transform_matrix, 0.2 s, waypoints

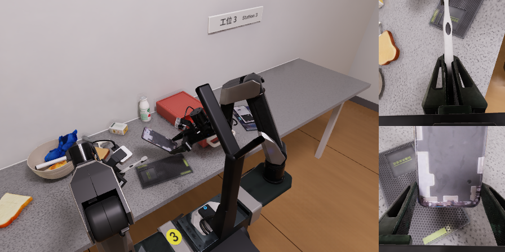R 303 -46 87, 54 66 -52, 77 -63 0, 73. L 207 221 170, 46 -60 -66, -89 -29 -36, 10. Camera -393 373 800, 65 -47 -60, -59 -81 0
right matrix: 0.333 0.773 0.540 0.303 0.406 -0.634 0.658 -0.046 0.851 0.000 -0.525 0.087; gripper: 0.073
left matrix: -0.026 -0.890 0.455 0.207 -0.746 -0.286 -0.602 0.221 0.666 -0.355 -0.656 0.170; gripper: 0.010

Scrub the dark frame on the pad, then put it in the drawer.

right matrix: 0.330 0.795 0.508 0.280 0.423 -0.606 0.674 -0.018 0.844 -0.007 -0.536 0.052; gripper: 0.033
left matrix: -0.024 -0.891 0.454 0.223 -0.747 -0.286 -0.601 0.209 0.665 -0.354 -0.658 0.170; gripper: 0.000
